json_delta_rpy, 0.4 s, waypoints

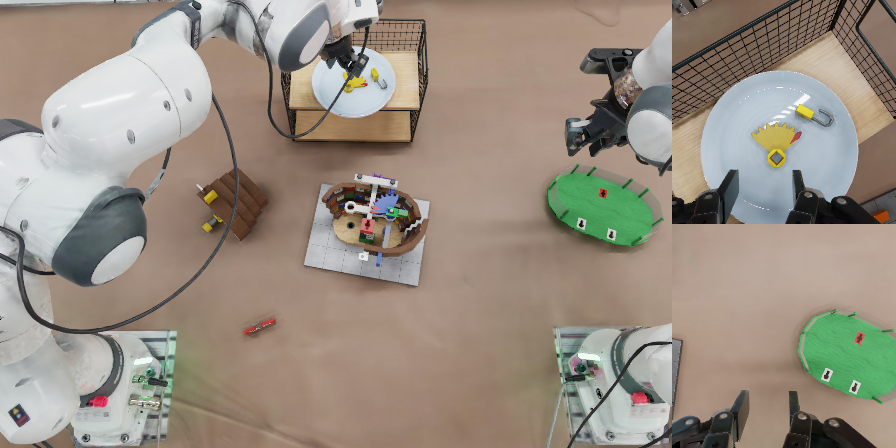R 362 -408 280, 0 -1 -100, 0 -100 1, 34. L 577 34 248, 20 -13 -97, -55 -84 0, 43. Camera -41 28 1065, 32 2 -95, -1 -100 -3

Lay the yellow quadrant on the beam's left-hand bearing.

{"right": {"position": {"x": -1.1, "y": -0.3, "z": 0.7}, "rotation": {"roll": 0.1, "pitch": -0.3, "yaw": -0.1}}, "left": {"position": {"x": 3.0, "y": -5.6, "z": -14.1}, "rotation": {"roll": -0.4, "pitch": 0.1, "yaw": -0.3}}}
